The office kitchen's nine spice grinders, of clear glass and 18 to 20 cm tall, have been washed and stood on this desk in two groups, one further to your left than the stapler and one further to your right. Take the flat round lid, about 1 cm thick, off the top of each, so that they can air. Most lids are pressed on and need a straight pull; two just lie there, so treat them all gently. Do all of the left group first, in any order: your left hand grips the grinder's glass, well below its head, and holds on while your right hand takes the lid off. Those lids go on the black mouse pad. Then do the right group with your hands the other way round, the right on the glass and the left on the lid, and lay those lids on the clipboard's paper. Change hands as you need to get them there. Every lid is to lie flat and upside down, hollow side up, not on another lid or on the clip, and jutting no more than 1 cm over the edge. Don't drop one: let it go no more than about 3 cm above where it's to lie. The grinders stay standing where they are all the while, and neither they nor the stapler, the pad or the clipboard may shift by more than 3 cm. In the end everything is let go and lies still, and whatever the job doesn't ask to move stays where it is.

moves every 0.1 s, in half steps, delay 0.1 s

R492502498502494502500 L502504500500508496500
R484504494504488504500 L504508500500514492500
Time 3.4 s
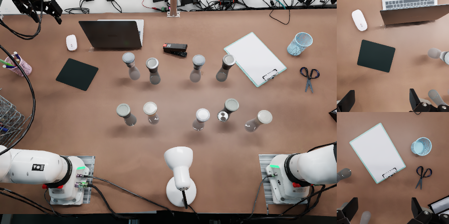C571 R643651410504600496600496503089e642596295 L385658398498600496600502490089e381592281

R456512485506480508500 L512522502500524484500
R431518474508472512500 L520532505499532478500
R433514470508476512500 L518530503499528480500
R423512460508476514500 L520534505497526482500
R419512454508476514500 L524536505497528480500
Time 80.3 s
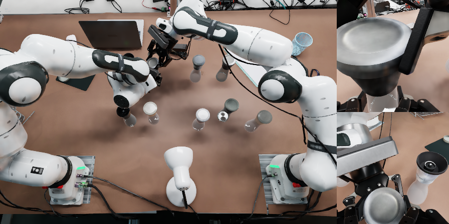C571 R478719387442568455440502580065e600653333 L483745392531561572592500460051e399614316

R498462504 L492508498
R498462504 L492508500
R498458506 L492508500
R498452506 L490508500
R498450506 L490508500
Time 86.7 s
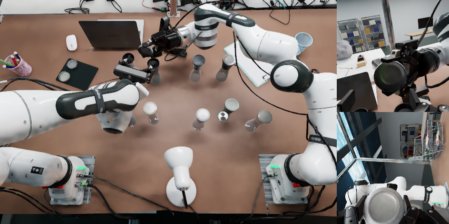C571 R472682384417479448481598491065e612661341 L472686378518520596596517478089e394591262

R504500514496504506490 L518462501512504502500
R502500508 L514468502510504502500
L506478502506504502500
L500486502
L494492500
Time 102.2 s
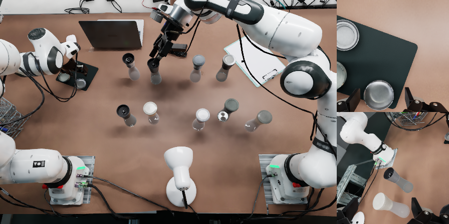C571 R483683369444553436473561574089e608637331 L377745388501600504600499499075e378600300

R507518476514486508500 L572420432504504494514
R507518476514486508500 L572422432504504496513
R507512482512490506500 L550440439
R507512482512492506500 L550444437502502498500
R509514482514492508500 L554446438502500498500
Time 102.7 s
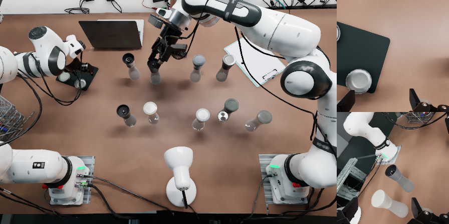C571 R483685365447553434464556575089e608636331 L391734382505600507600495494089e382594287

R509516480516490508500 L566444434502500496500
R510512484514492506500 L552452442
R512512484512492504500 L552450440
R512512484514492506500 L554448436502496500500
R511514482514492506500 L564446432504494500500
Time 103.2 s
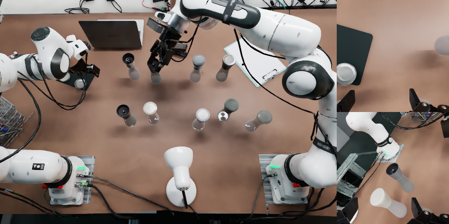C571 R483687362448554434458552575089e608635330 L402727377508599509599492491089e383592277

R510512486512494506500 L548456439504494500500
R510512484512494504500 L548454437504494500500
R512514484514492506500 L548454433504494502500
R513516482514490506500 L556450430504494502500
R512512486512494506500 L542458439504494502500
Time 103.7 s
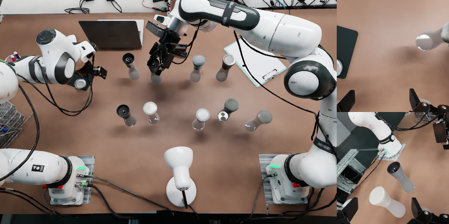C571 R483689360449555434454548575089e608634330 L414721371509599511599491491089e385590268

R512512486512494506500 L542456437504494502500
R512514486514492506500 L542456433506494504500
R513514482514492506500 L552454430506494504500
R510512486512494504500 L536464439506494504500
R512512486512494504500 L536462435506492506500
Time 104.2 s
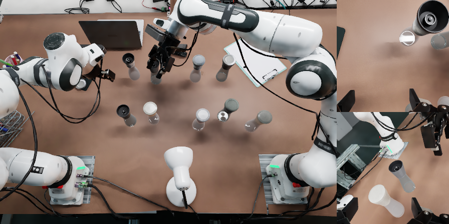C571 R483690357451556434449543574089e609633329 L426715364510599514599492490089e385590259

R512514486514492504500 L536462433508492506500
R512516484514492506500 L546460429508492506500
R512512486512494506500 L530468441508492506500
R512514486512494506500 L530468437508492506500
R514514484514492506500 L530470435510492508500
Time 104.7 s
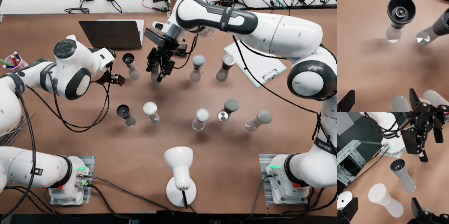C571 R483692355452558434445539574089e609632328 L438709356509598517599493490089e385591250

R514516484514490506500 L538468429512492508500
R512514486512494504500 L522474441510492508500
R512514486514492504500 L522476439512492508500
R512516484514492506500 L522478437516490508500
R513518482516490508500 L530478431518490509500
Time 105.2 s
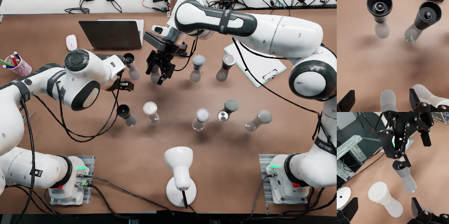C571 R483694352454559434440534572089e609631328 L449705348507597522599495490089e385593242

R512514486514492506500 L514484444516492508500
R514516484514492506500 L514488442518492509500
R516516484514490506500 L514492442522492509500
R517518480516490508500 L522496435526492509500
R514516484514492506500 L507496452522492509500
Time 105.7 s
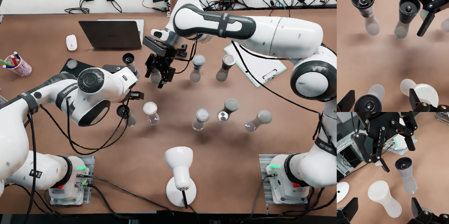C571 R483696349456561434434528570089e609629327 L462703335506595529599497490089e385596233

R517518482516490506500 L503506454528494507500
R517518480516488506500 L501514456532494505500
R517520478518488509500 L508524448538496505500
R517522476518486511500 L506536444542498505500
R517524474520486511500 L502542448546498503500
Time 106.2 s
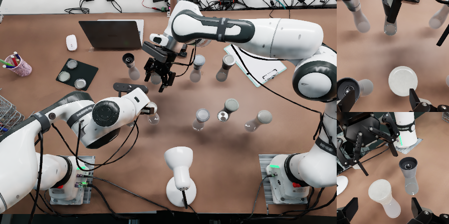C571 R483698345458563434429521567089e610628326 L471706324507592539599498488089e385599226

R519522479518488509500 L489536468544498503500
R519522479518488509500 L480542483546498501500
R519522479518488509500 L480546495550498502500
R518518485516490506500 L472536513544496503500
R518518485516490506500 L471540521544496503500
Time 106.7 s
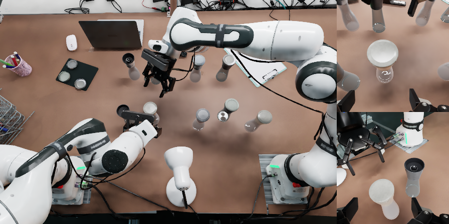C571 R483702340460565436422512561089e610626325 L479717309512582556598497483089e388606215

R518518487516490508500 L471536529544498501500
R518516491514492506500 L471526535538496501500
R518518491512494506500 L469528541538496501500
R516516492512494504500 L469524545536496501500
R516516492512494504500 L471524547534496501500
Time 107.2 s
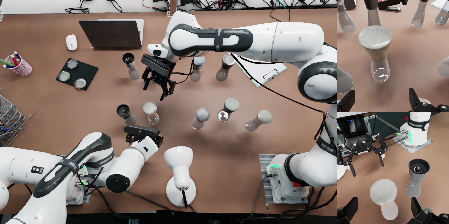C571 R483704337461567437419507558089e610625324 L480725306516574565598497480089e393614206

R516514494512494504500 L468518549532496501500
R514514494510496504500 L468512555528494503500
R514512496510496504500 L468508557526494503500
R514512496510496504500 L470508557524494503500
R514512498510496502500 L472510555522494501500
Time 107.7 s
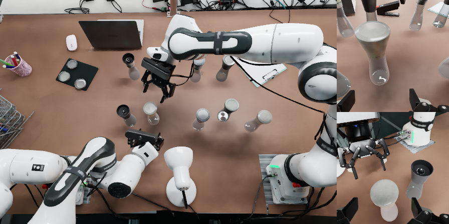C571 R483705336461567437417504555089e610625324 L481729307517569570598497478089e397620201

R514512498510498502500 L472512555522494501500
R512512498510498502500 L472510553522494503500
R512510500508498502500 L470504551520494503500
R514508500508498502500 L472500549520494503500
R514508502508500502500 L473496545518494503500
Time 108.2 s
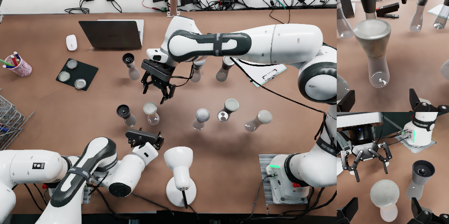C571 R483706335462568437416503554089e610624324 L481732309518567572597497478089e400624199

R514508502508500502500 L473496543516492502500
R514508502508500500500 L473496543516492502500
R516504502 L473496541516492502500
R514502502 L475496539516494504500
R510500504 L479494531514496504500
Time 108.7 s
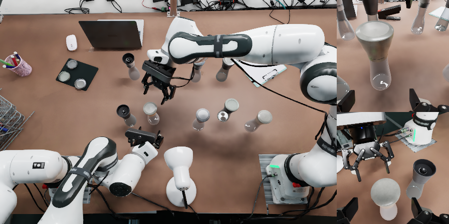C571 R484707335462570440416500554089e611623323 L479732311517564575598498479089e401626198

R504500502 L483494522510498502500
L490494510
R494500500 L494498500
R494500498 L498500494
R492498498 L498502492
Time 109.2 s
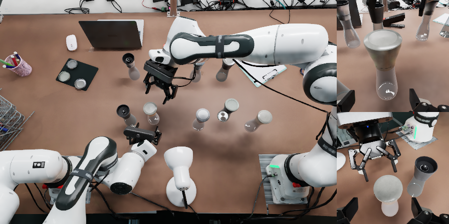C571 R485707336462571441416500554089e612621322 L477731315515560578598501481089e402630195

R492498498 L498502490
R492498498 L498502492
R492498498 L498502492
R492498498 L498502492
R494500498 L498502494
R494500500 L498502494
R494500500 L498502496
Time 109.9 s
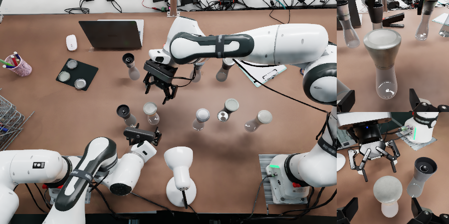C571 R485707335462570440416500554089e612621322 L477731314516560578598501480089e402630195

R494502500
R496502500 L500504498
R496502502 L500504496
R496502502 L500504496
R496500504 L500504498
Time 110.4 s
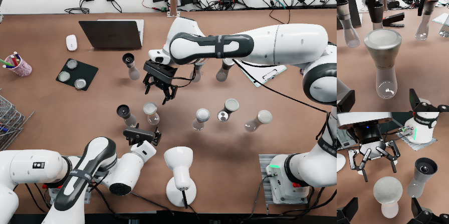C571 R485707335462570440416500554089e611622322 L477731314516561578598500480089e402630195

R496500504
R496498502
hold
hold
hold
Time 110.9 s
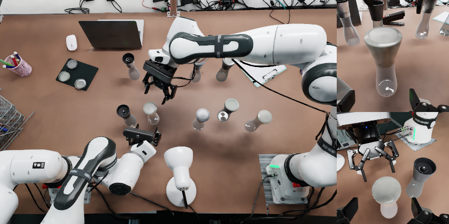C571 R484707335461570440416500554089e611622322 L477731314516562577598500480089e402629196

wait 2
R500504496 L505512520
R498508492 L509526536
R492518484 L514546558
R489526478 L520560573
R489524482 L522552563
R489528478 L528548561
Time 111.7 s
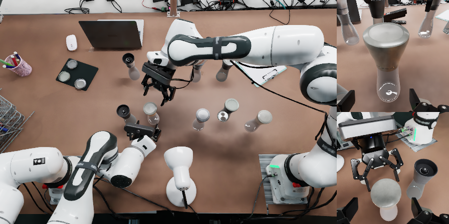C571 R483709333461570439416500554089e610623322 L477737320515563577598500481089e412630200

R489532474 L530546559
R489534474 L529540549506504500500
R491534472 L525534547508504502500
R495528478 L519524537510504502500
R499522482 L517516529510504502500
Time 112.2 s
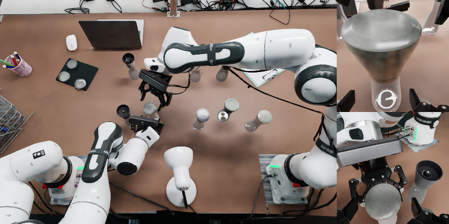C571 R479714328461569439416500554089e607625323 L479744329514565575598498482089e426633208

R502516488 L515510520512504502500
R504512492 L514508514512504502500
R506510494 L512506514510504502500
R506510494 L510506514510504502500
R508508496 L510506514510504502460
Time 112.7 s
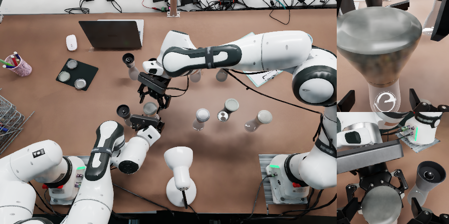C571 R478715327461569439416500554089e606626323 L480745329515565575598499482089e429635208

R508508496 L508506516510504502460
R508508496 L506504516508502500460
R508508496 L502500516506500500460
R508506496 L500498512504498498460
R508502496 L498498504502496498460
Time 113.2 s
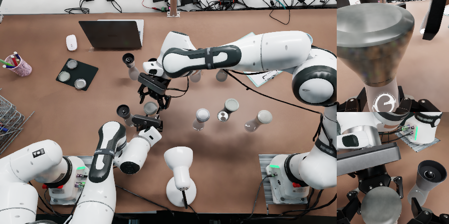C571 R478717327461569439416500554089e606626323 L481746332515562577598502479053e430639207

R506498498 L498498498500498496460
R506496500 L498498496498498498460
R506494500 L498498496
R506494500 L498498496
R506494500 L498498496
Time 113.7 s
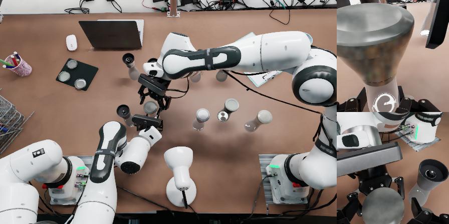C571 R478717327461569439416500554089e606626323 L481746332515561578598501480053e430640206

R506496500 L498498496
R506498500 L498498496
R504500502 L498498496
R504502502498500500460 L498500496
R502502502498500500460 L498500496
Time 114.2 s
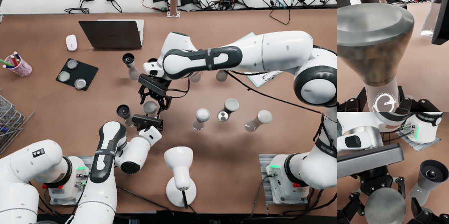C571 R479716327461570440416500554089e607625322 L481746332515561578598501480053e430640206

R500500500498500500460 L498500496
R498500498498500500460 L498500496
R498500498498500500460 L498500496
R498500498500500500460 L498500496
R498500498500500500460 L498500496
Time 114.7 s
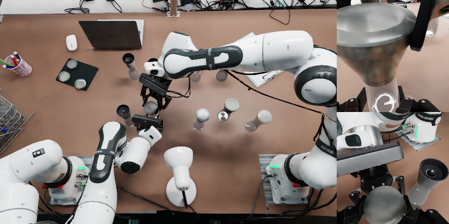C571 R479716327461570440416500554065e607625322 L481746332515561578598500480053e430640206

L498500496
L498500496
L496500498
L496500498
R498500502 L496502498
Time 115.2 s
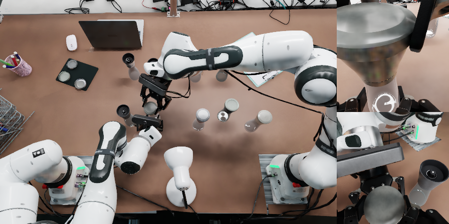C571 R479716327461570440416500554065e607625322 L481746332516561577598500480053e430639207

R498498502 L496506498
R498496502 L496506500
R498494502 L496506500
R498490502 L496506500
R500488502 L496506500
R500484502 L496506500
R500482504 L496506500
R502476504 L496506500
R502472504 L496506500
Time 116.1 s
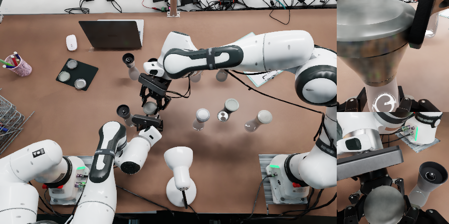C571 R478715326461569440416500555065e608624322 L481746332516561577598500480053e430639207

R504476504 L496504500
R504474504 L496504500
R504474502 L496504500
R506474502 L496504498
R506474502 L498504498
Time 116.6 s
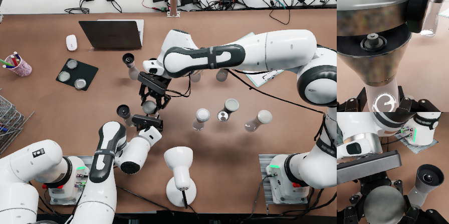C571 R478712327460570440417499555065e608623322 L481746332515561577598500480053e430639207

R506472502 L498504498
R504476502 L498504498
R504480502 L498504498
R504484502 L498504498
R504486502 L498504498
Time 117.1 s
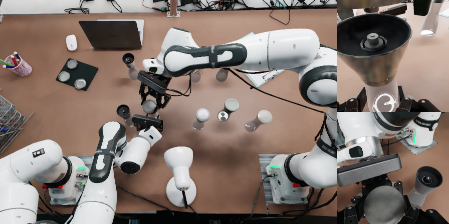C571 R478710327460570441417499555065e609622321 L481746332515561577598500480053e430639207

R504488502 L498504498
R502488502 L498504498
R500492502 L498504498
R500496502 L498504498
L498504498
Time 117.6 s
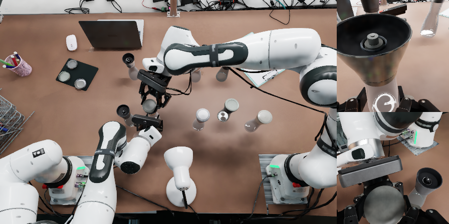C571 R479708327461570440416500554065e609622321 L481746332515561577598500480053e430639207

L498504498
L498504498
L498504498
L498504498
R496500498 L498504498
R496500498 L498504498
R496500498 L498504498
L498504498
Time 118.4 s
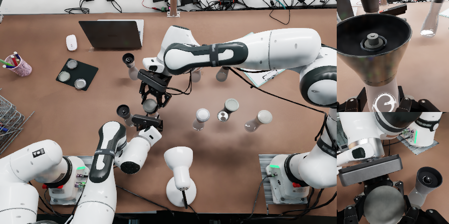C571 R479709327461570440416500554065e609622321 L481746332515561577598500480053e430639207

L498504498
L498504498
L498504498
L498504498
L498504498
L498504498
R500496500496500500490 L498504498500500500536
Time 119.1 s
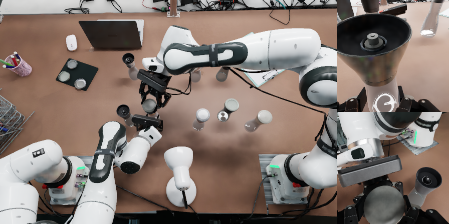C571 R479708327461570440416500555065e608622320 L481746332515561577598500480053e430639206

R500492500494500500490 L498504498500500500536
R502488500492502498490 L495490480500500500536
R500486502492502498490 L495472464500500498529
R500478506486506494490 L498444446500500496517
R502472510478508489490 L500426430502500496505
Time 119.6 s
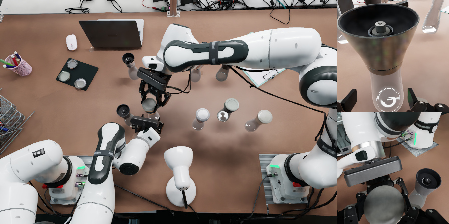C571 R479706327461569438417503555065e608622321 L479747329514562577598502480087e427639205

R500478510480508491490 L502430440
R498480516478510491490 L502428450
R496484516474512491490 L501424464
R495486518468514489490 L503418480500498494500
R493486524466514489490 L506414486500496492500
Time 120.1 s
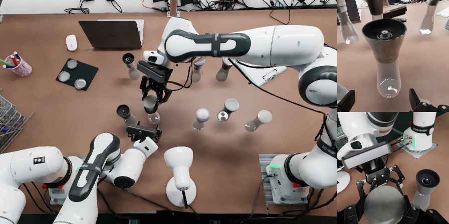C571 R481701328462564433420515559065e608623321 L477738319514562578598502481089e411632198

R493488528464514489490 L508414492498496492500
R493488530462514491490 L512414496498496492500
R493488532462516491490 L514412502496496490500
R495488534462516489490 L516412506496496490500
R497488536460516489490 L516410512496496490500
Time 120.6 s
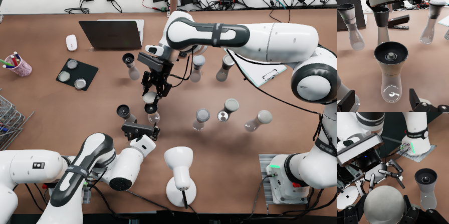C571 R481696332461553425429534561065e608629326 L475724319512562578599500485089e400626198

R497486536460516489490 L518408517496496490500
R497486538460518489490 L519406521496496490500
R499486540458518487490 L521404525498496490500
R501486542456518485490 L525402531500496490500
R501484546454518485490 L529400533500496492500
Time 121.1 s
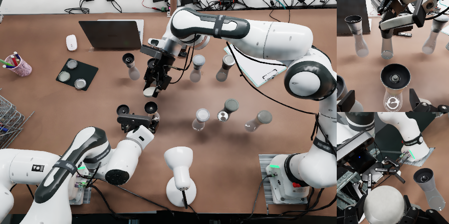C571 R481693337457540419438552559065e607635329 L474713323510563577599497489089e395622199

R498484550452520485490 L537396539504496494500
R498484552450520484490 L543390543506496496500
R500484554449520482490 L545388549512496498500
R500482556447520482490 L546386559516496500500e536520493
R498482560447520480490 L544386569522496505500
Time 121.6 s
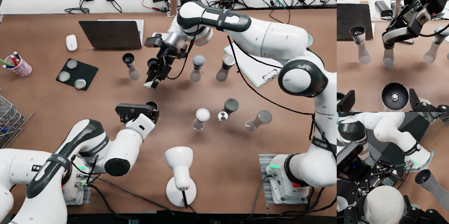C571 R481688344451523416452573548065e608642333 L475703329508564576600497493089e396620201

R498482560447518480490 L540384575528496507500
R496482560447518482490 L536382577532496507500
R494482560447516482490 L532382575536496507500
R494484562445516482490 L526384573540496509500
R492484562444514484490 L524386571542498509500
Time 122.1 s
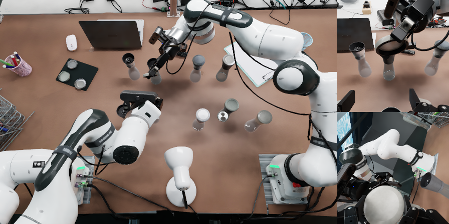C571 R480683353443505418468590528065e608650337 L478694340504561579600501495089e404621203

R492484564442514484490 L520388571544500509500
R492484564442514484490 L518388573544500507500
R492484566442514484490 L516390575544502507500
R494486562444512484490 L516394571542502507500
R494494552458510489490 L518406557538502505500
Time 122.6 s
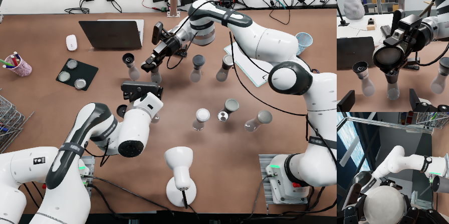C571 R478678362436486424482598497065e608657338 L478686352500549587600506496089e413627203

R495498546462510491490 L519414549534504505500
R493500542466510491490 L521418543532504505500
R493500538468510491490 L521422541532504505500
R493502534472510491490 L521424537530504503500
R497506528478510495490 L521428529528502503500
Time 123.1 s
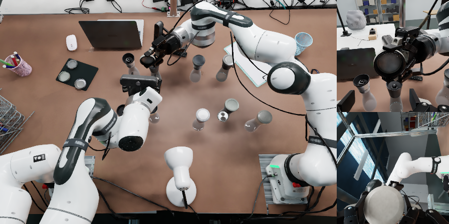C571 R477676366433478429487598482065e609659339 L477683358500543590600507496089e419630204

R499508524480508495490 L521430527526502503500
R501510520480508495490 L523432527524502503500
R501510518480508495490 L525434529524502503500
R501510518480508493490 L525436531524502503500
R504510516482508495490 L527436527524502503500
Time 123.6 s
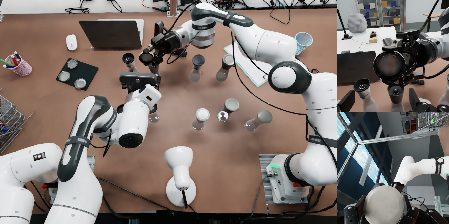C571 R476675369431475432489596475065e610660340 L476682361500541591600508497089e422632204

R504510512486506496490 L527436521524502503500
R504510510488506498490 L528436515524504503500
R504510510490506498490 L528436513522504503500
R504510510492504498490 L526436511522504503500
R506508508492504498490 L524436511522502503500
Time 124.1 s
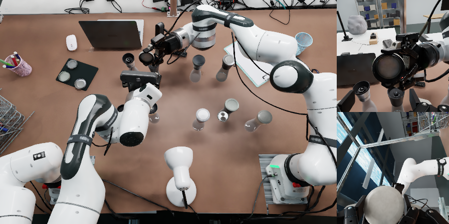C571 R476675369429473435490595471065e611659340 L476682363500540592600508497089e424633205

R504506506 L520440511520500501500
R502506502 L512452508516500498500
L504466504512498498500
L498482502506498500500
L496494500
